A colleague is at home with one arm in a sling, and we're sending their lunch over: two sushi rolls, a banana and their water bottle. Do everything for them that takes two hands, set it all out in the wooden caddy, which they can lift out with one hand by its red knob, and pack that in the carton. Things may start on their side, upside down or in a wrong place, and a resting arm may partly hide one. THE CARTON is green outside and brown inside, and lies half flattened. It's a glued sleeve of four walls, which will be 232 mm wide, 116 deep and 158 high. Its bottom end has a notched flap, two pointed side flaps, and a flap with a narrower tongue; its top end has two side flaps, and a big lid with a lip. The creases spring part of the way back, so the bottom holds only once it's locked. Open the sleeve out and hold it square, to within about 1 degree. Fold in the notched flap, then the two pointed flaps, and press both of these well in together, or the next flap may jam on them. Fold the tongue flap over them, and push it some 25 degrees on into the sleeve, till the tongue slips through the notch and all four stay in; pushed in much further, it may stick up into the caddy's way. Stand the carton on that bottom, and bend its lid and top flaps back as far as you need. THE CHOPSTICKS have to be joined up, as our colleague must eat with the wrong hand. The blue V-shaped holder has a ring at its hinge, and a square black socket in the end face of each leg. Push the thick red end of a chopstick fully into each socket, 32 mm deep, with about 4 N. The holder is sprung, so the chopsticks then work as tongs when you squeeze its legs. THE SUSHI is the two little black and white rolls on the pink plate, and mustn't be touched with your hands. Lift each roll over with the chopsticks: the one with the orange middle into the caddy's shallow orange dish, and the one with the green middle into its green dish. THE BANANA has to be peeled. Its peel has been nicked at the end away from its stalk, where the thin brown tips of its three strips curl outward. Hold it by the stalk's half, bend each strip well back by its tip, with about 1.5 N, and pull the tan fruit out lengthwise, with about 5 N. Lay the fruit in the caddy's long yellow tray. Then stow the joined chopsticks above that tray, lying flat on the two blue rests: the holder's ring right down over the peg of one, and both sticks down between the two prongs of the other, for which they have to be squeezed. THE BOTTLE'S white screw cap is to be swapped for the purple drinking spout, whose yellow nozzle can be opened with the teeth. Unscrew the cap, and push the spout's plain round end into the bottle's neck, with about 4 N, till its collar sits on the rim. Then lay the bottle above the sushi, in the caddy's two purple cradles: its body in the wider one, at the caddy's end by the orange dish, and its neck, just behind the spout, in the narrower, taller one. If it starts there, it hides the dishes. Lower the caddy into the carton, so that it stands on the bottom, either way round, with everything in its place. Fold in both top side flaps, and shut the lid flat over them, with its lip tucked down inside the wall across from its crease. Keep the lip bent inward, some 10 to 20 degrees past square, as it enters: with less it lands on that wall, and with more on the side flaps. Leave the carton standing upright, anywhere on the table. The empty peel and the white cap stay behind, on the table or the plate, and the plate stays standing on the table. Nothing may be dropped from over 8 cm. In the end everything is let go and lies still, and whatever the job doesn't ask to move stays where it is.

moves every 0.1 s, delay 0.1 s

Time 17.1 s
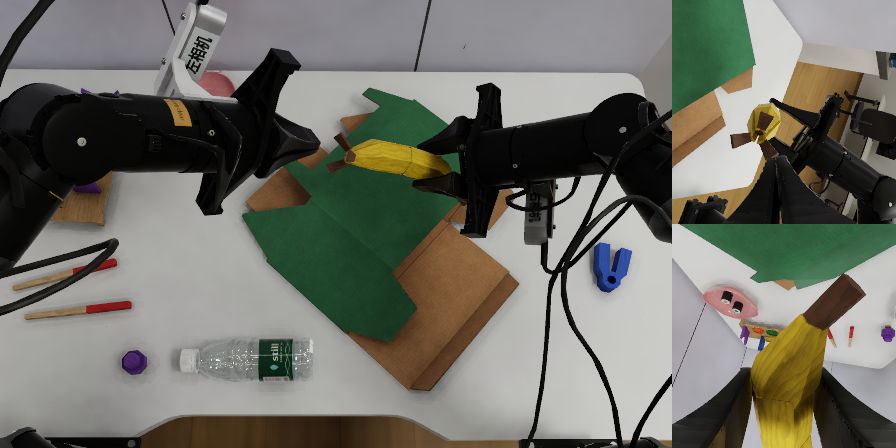C567 R527651329432571519489515402037 L495623327571561534545423544000

R501493503
R501494502
R501494502
R501494502
R501494502
R501494503
R501495503
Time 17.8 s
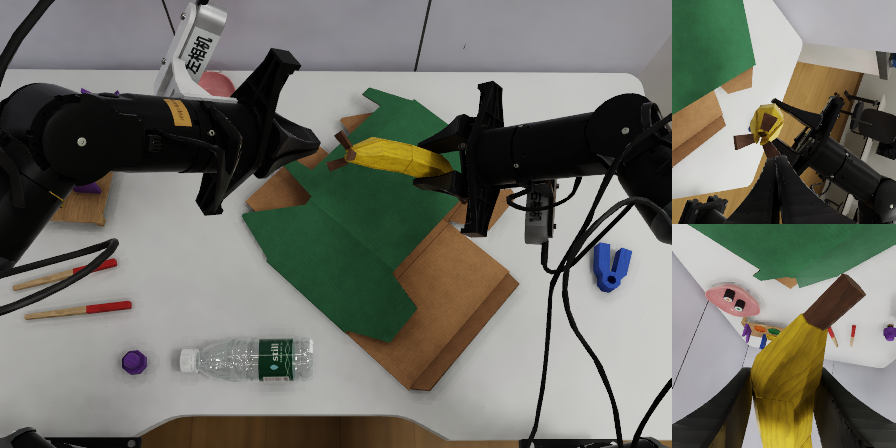C567 R527650329432570520488516402037 L495623327571561534545423544000

R501496503
R501497502
R501497502
R501497502
R501498502
R500498501
R500498501
R500498501
R500498501
R500498501 L505507502500499500500
R500498501 L511515504501498500500
L514521506500497500500
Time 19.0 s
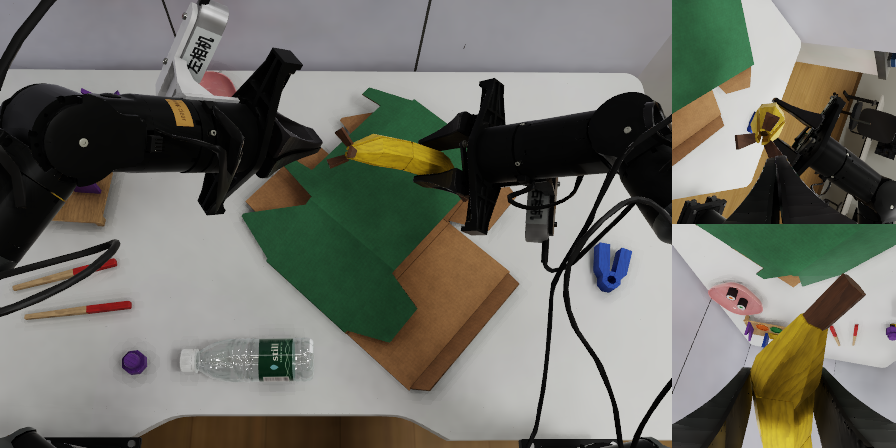C567 R527650330432570521488517402037 L496623327572560535545422544000

L514527507500497502500
L511524508500497502500
L509519507
L504512510
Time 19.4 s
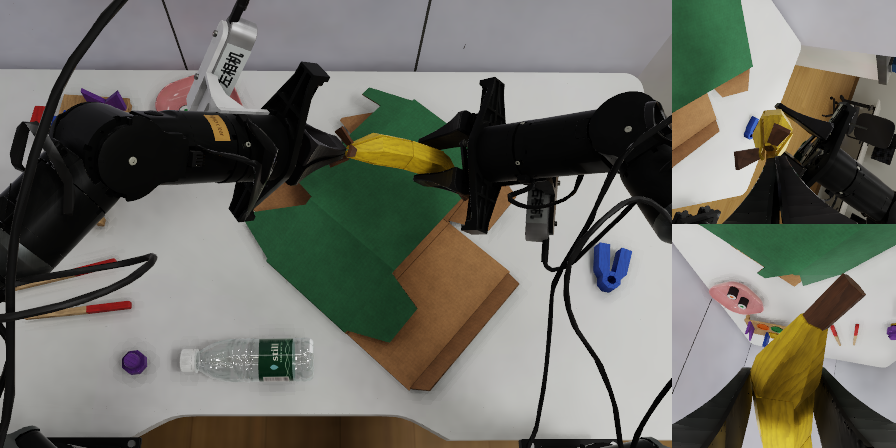C567 R527649330432570521488518402037 L502630330571560537543421545000

L499507512
L497504515
L496500518
L497500524
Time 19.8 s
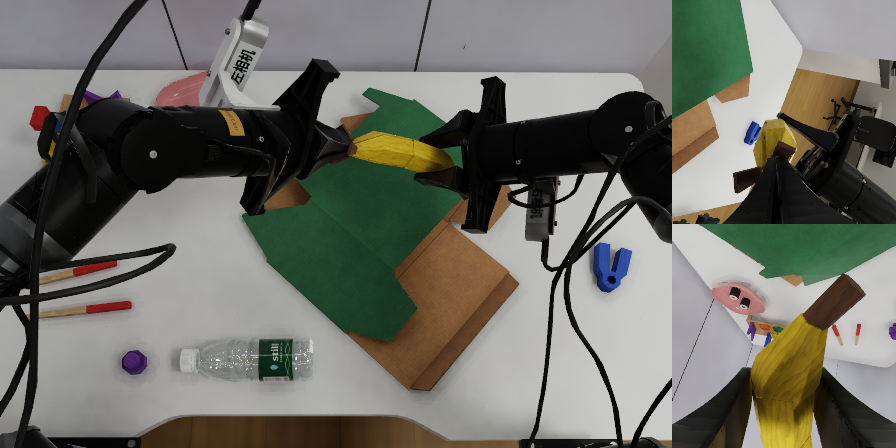C567 R528649331432570523486518403037 L503631333571560537543422545000

R499501498 L499501528
R498501496 L503504533
R497501496 L506507536
R497501495499497499490 L511511536
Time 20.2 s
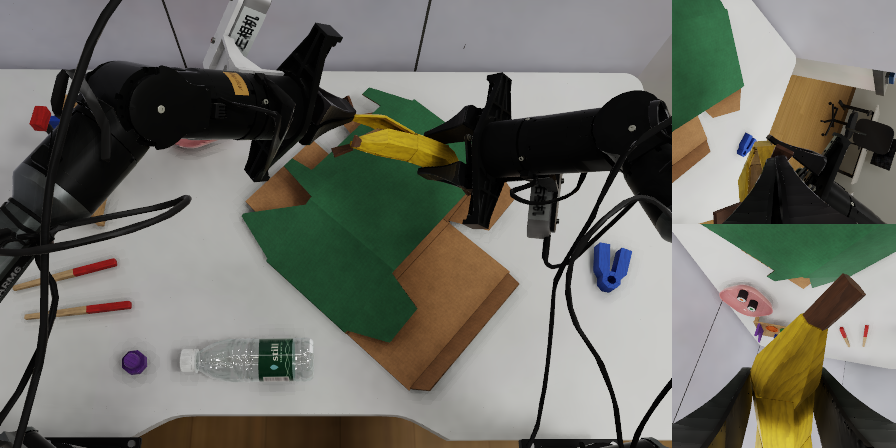C567 R529649332432570524484518403037 L504630344571559539542421544000

R497501495499497499490 L515514534
R497501495499497500490 L520519528
R496500495499497500490 L525522523498502502500
R496500496 L529525516498502502500
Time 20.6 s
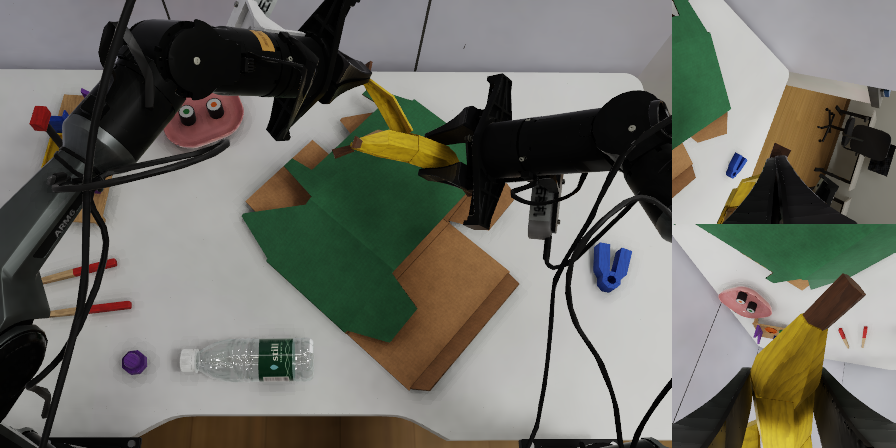C567 R529649331433570523485518403037 L509633355570559540542420544000

R496500497 L533528512498502502500
R497499498 L514517494498502502500
R497499499 L495505478498502502500
R497499500 L481495468498502503500
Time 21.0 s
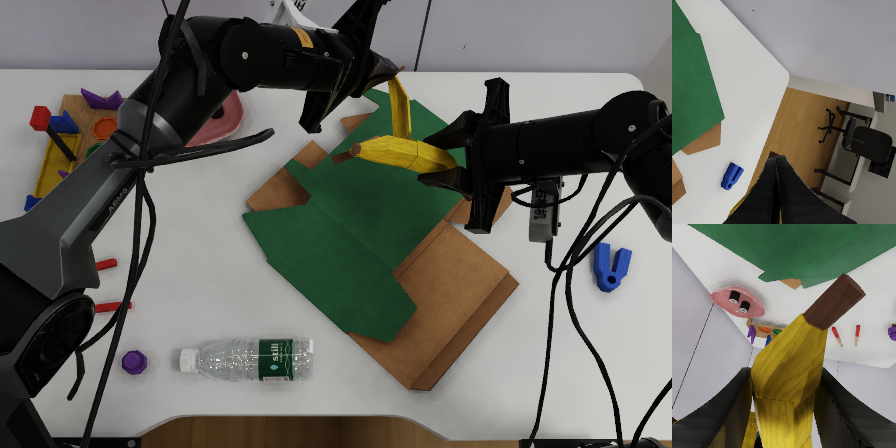C567 R528650329432571519488515402037 L515639359570559540541421545000

R499498503 L475489462499502502500
R500499505 L472486461499502502500
R500500502 L470484464
L472486462
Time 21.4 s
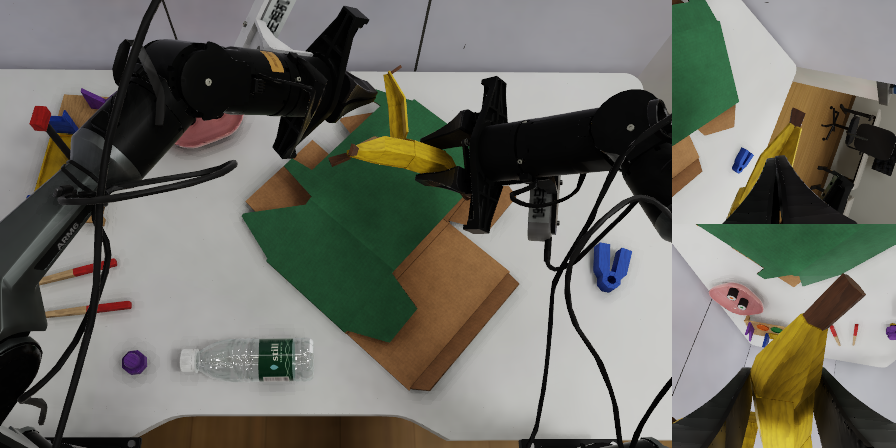C567 R528649330432570521488517402037 L509635349570560538543422545000

L474489459
L481494468
L488499468
L493503465
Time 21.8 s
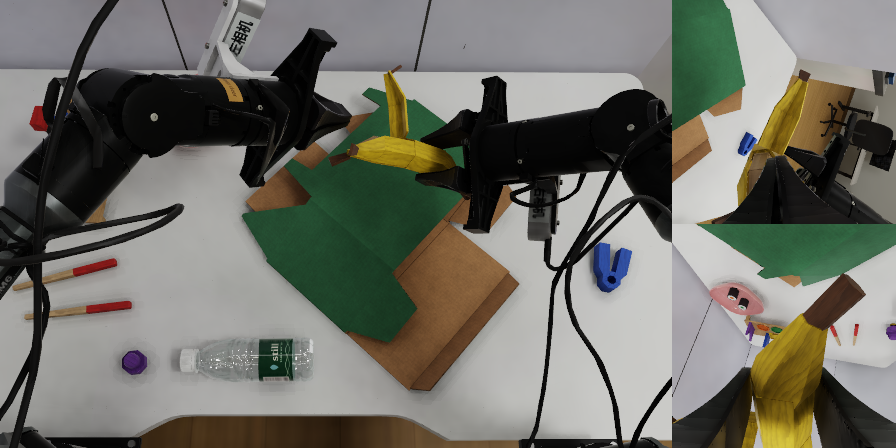C567 R528649330432570521488517402037 L502630337571560538542421545000

L495505471
L499504486
L502506497
L499508499
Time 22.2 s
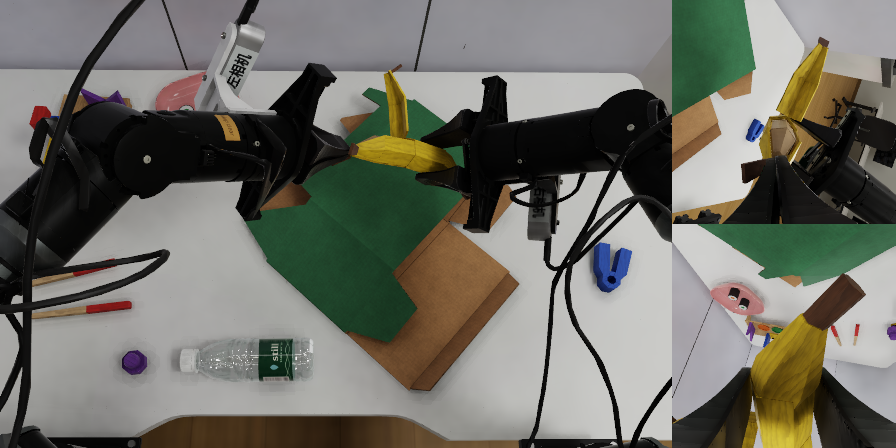C567 R528649330432570521488517402037 L503631330571561537543422546000

L494511497
L491514494
L491513493
L492512493
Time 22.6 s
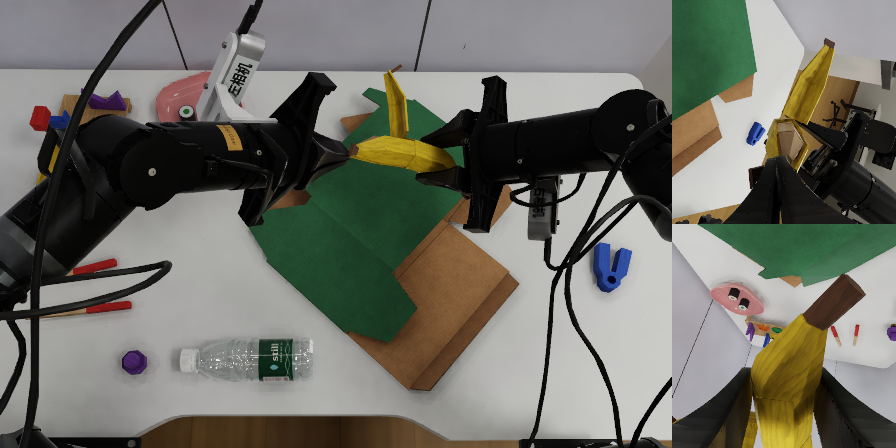C567 R528649330432570521488518402037 L502634330571559539542421544000

L493514493
L494515492499501502500
L494516492498501502500
L494516492498501503500
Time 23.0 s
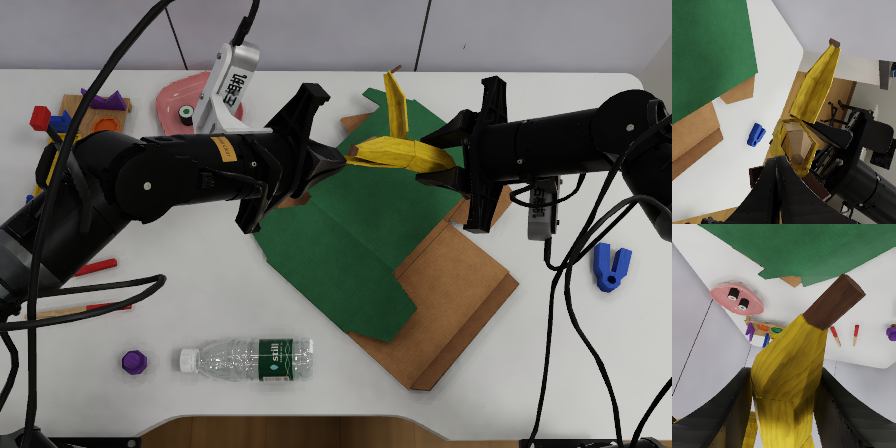C567 R528649330432570521488517402037 L501636329571559539542420544000

L495517492498502503500
L495516492498502502500
L496513494
L496510495
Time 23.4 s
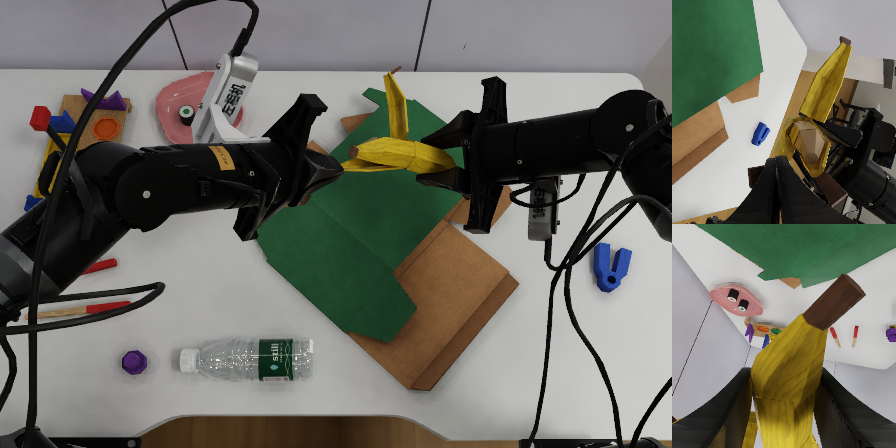C567 R528649330432571521488517402037 L501638328571559539542421544000

L497509495
L497509495
L497508495
L497508495498501503500
L497509495498501503500
L497508495
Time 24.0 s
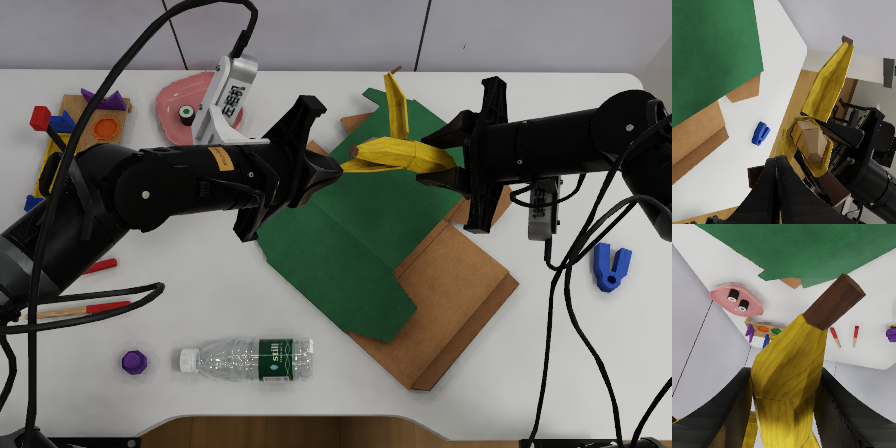C567 R528649330432571521488517402037 L501638328571559538542421544000

L497508495
L497508495499501503500
L497508495499501503500
L497509495499501503500
L497508495499501503500
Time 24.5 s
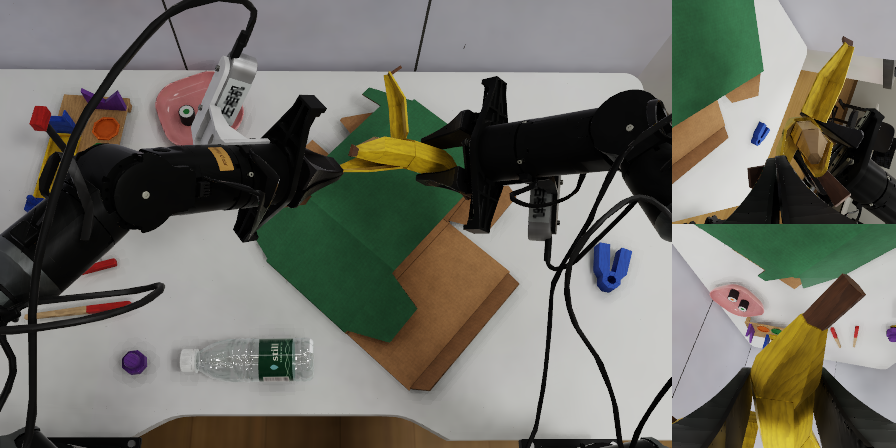C567 R528649330432571521488517402037 L501638328571559539542421544000

L497508495499501503500
L497509495499501503500
L497508495499501503500
L497508495499501503500
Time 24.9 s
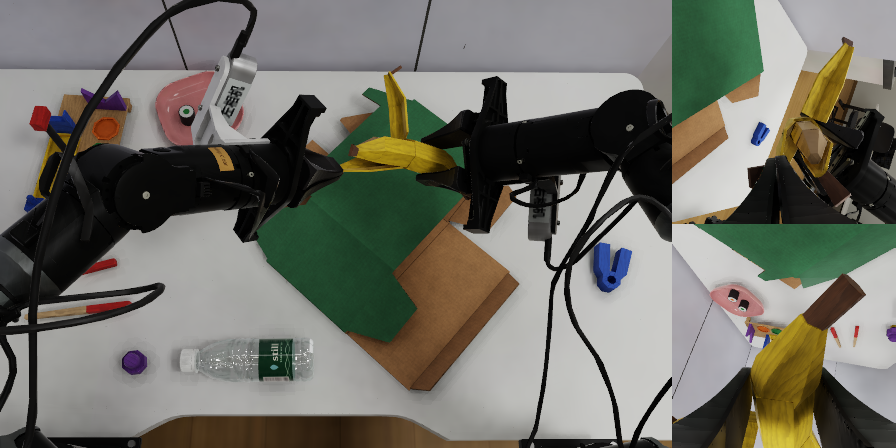C567 R528649330432571521488517402037 L501638328571559539542421544000

L497508494499501503500
L497508495499501503500
L497508495499502503500
L497508494499502503500
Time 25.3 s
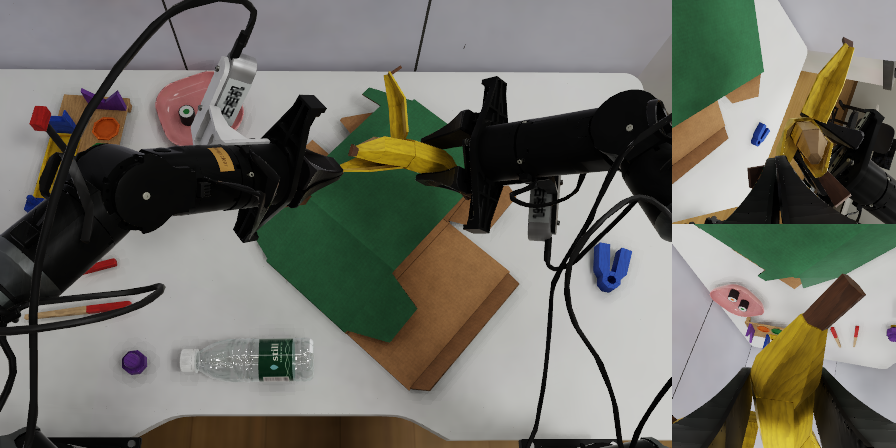C567 R528649330432571521488517402037 L501638328571559539542421545000

L497508495499502503500
L497508495499501502500
L497508495499501503500
L497508495499501503500
L498520491498501502500
L499532487498502503500
L503542485498502503500
L508546484498502502500
L516543487
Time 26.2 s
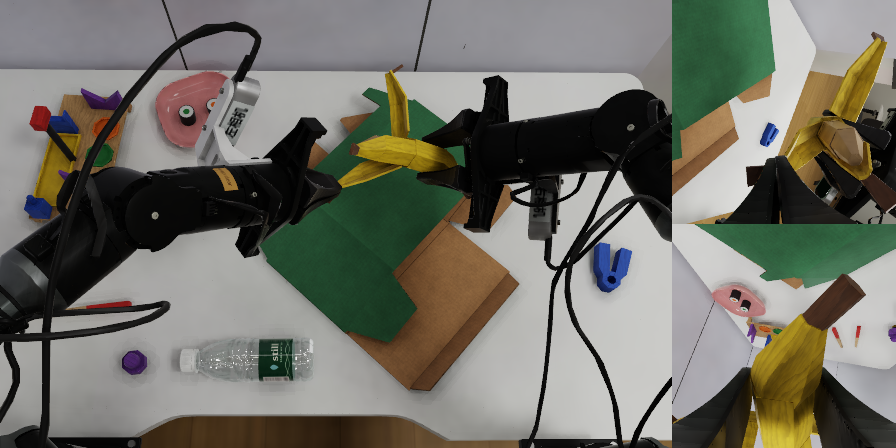C567 R528649330432570521487518402037 L501646326570560539543421545000

L522541489
L529537492
L533531496
L510502499
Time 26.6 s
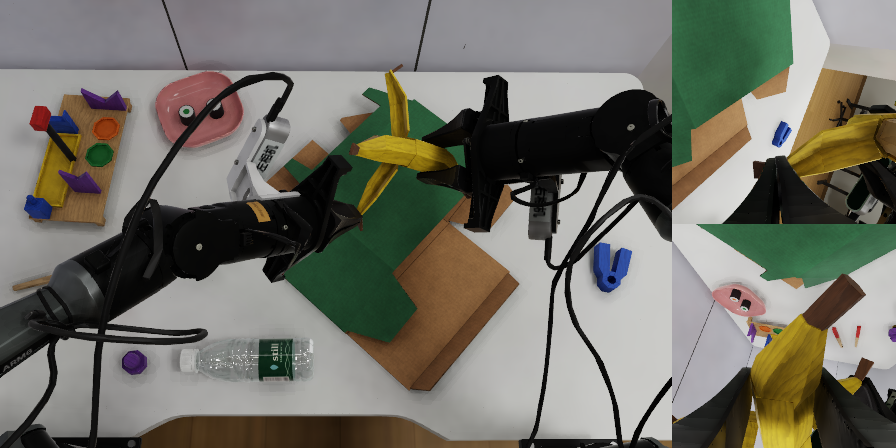C567 R528649330432570521488518402037 L509659323570561538543422545000

L485475502
L468456503
R502502501 L459446504
R503503501 L466446507
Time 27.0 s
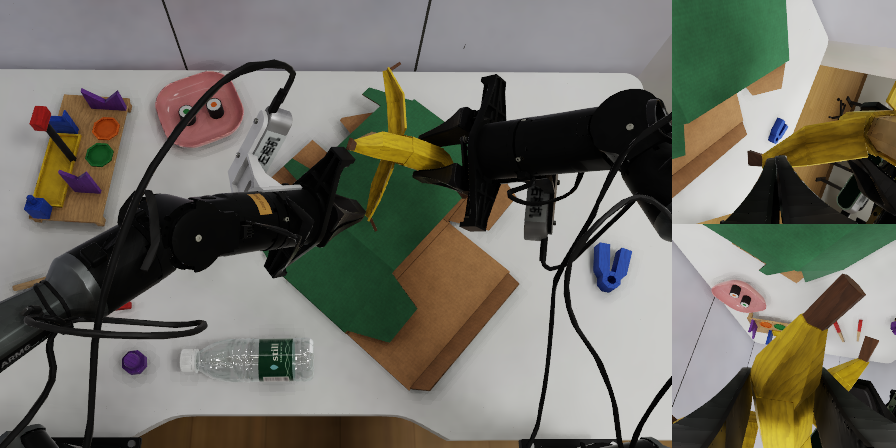C567 R527648330431569521486516402037 L504649325571560537542422546000

R503504500 L474450507
R503504500 L491459508
R503504500 L503466509500501503500
R503504500 L507484508500500503500
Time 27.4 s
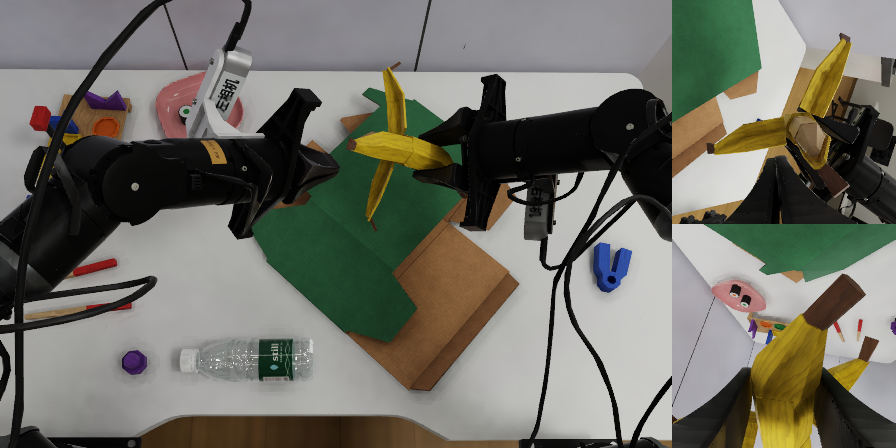C567 R527648330431569521486516402037 L500634328572558538541421545000

R503504500 L508502506499500504500
R503503500 L506507499498501504500
R503503500 L505503495499501503500
R502503500 L506497492
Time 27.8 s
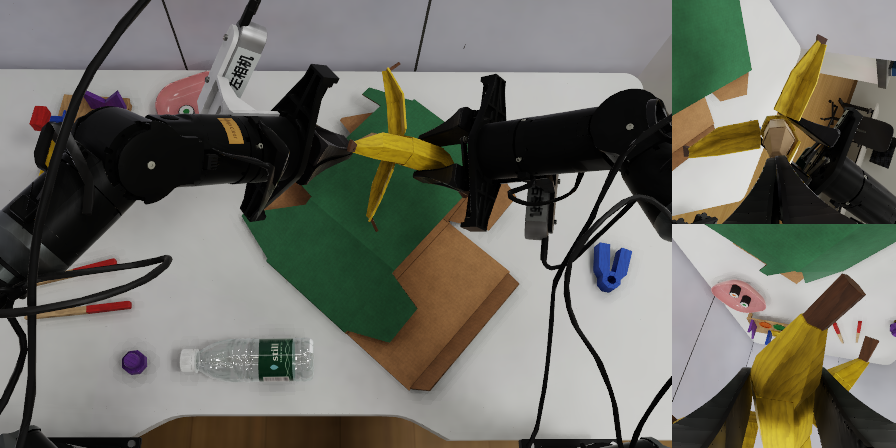C567 R527648330431569521487517402037 L504631330571560538542421545000

R501502500 L508494490
R501502500 L514492486
R501502500 L519491484
R501502500 L525492482
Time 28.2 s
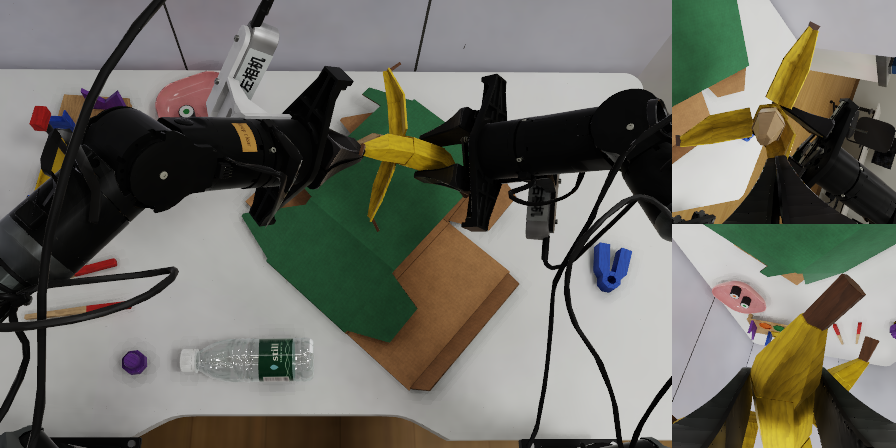C567 R528649330432570522487518402037 L508628327571560538543421545000

R501502500 L529494482
L533499483
L535503485
L535510489499500502500
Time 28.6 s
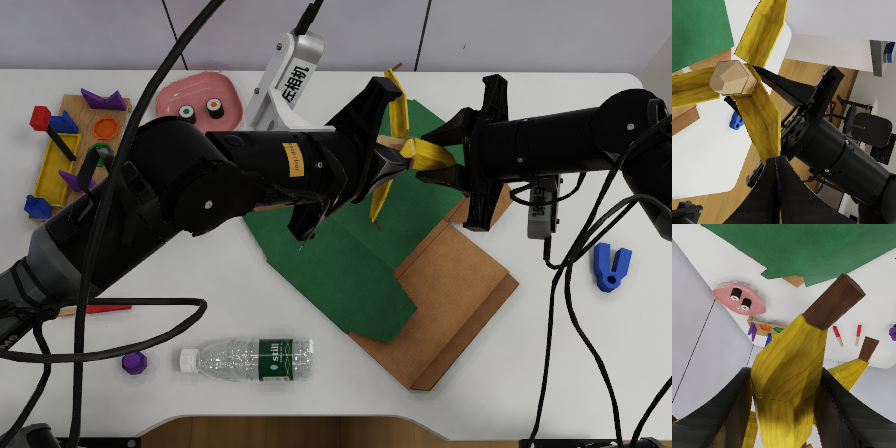C567 R528649330432570522488518402037 L519625322571559538542421544000

L535515492
L534522497
L533527501
L505512502
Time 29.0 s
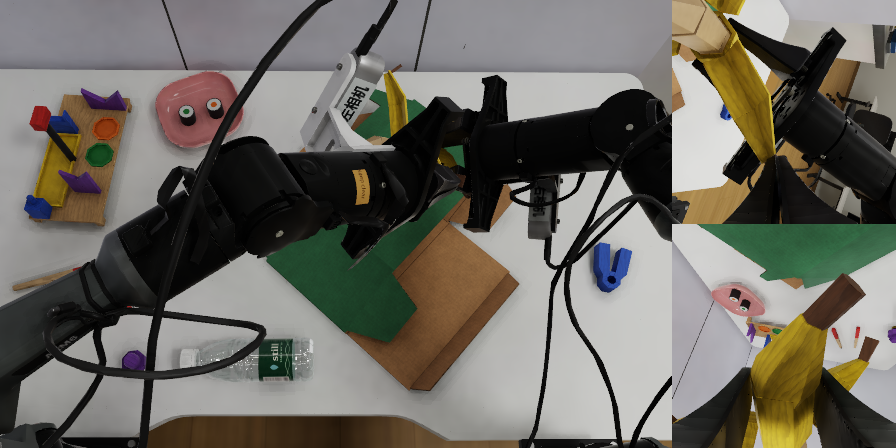C567 R528649330432570521488518402037 L529627319572559537542421545000

L478496501
L458484500500500504500
L448475499500500503500
L461481498
